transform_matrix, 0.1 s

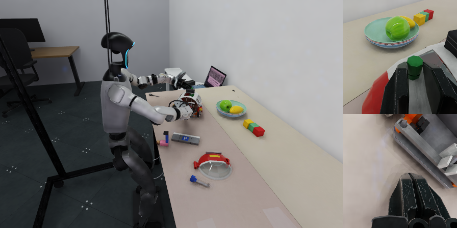R 345 -15 24, 17 69 -70, 92 14 36, 0. L 433 155 134, 73 -65 -21, -67 -74 0, 16. Camera 69 -845 587, 20 83 -53, 97 -23 0
right matrix: -0.349 0.921 0.172 0.345 0.710 0.141 0.690 -0.015 0.612 0.363 -0.703 0.024; gripper: 0.000
left matrix: 0.159 -0.668 0.727 0.433 -0.141 -0.744 -0.653 0.155 0.977 0.001 -0.212 0.134; gripper: 0.016

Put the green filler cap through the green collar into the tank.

right matrix: -0.351 0.921 0.171 0.345 0.709 0.142 0.690 -0.015 0.611 0.363 -0.703 0.024
left matrix: 0.158 -0.668 0.727 0.433 -0.143 -0.744 -0.653 0.155 0.977 -0.001 -0.214 0.134; gripper: 0.027
